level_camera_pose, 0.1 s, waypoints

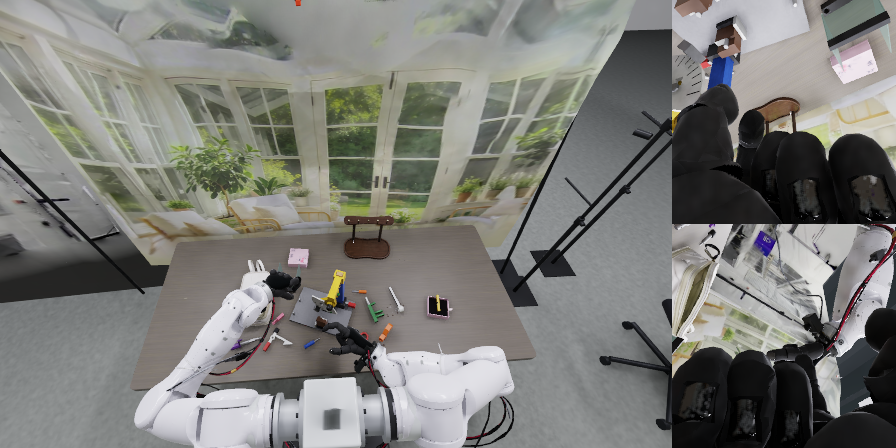R -37 1041 358, -91 -25 -33, 33 4 -94, 56, tips -35 -115 210, -20 -183 206, -10 -118 108, 4 -116 106, 15 -113 97. L -161 1003 521, 47 88 -9, 21 -1 98, 13, tips -8 147 194, -1 153 180, -8 128 111, 4 125 96, 20 119 86. Camera 1268, -1 76 65, 100 1 0
R491760339409475467533504406056t500500500i500500500m500500500r500500500l500500500 L460751380547588491521499598013t500500500i500500500m500500500r500500500l500500500

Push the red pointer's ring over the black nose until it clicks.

R491763337412491453545516412057 L460751380547588490522499598016i500499500
